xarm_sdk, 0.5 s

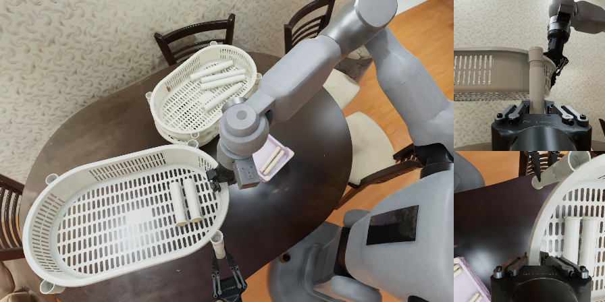R 476 14 366, 16 19 -97, 79 57 24, 11. L 415 151 337, 57 -77 29, -80 -60 -2, 26. Camera 368 218 1107, 15 -40 -90, -93 -36 0
right.set_servo_cartesian([476.3, 14.1, 366.5, 166.0, -3.2, 126.7])
right.set_gripper_position(96)
left.set_servo_cartesian([415.4, 151.2, 337.4, -4.0, -73.2, 130.9])
left.set_gripper_position(216)

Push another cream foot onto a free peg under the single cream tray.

right.set_servo_cartesian([476.9, 13.9, 366.6, 165.8, -3.1, 126.7])
right.set_gripper_position(0)
left.set_servo_cartesian([420.0, 147.9, 358.9, -2.9, -69.2, 129.8])
left.set_gripper_position(0)
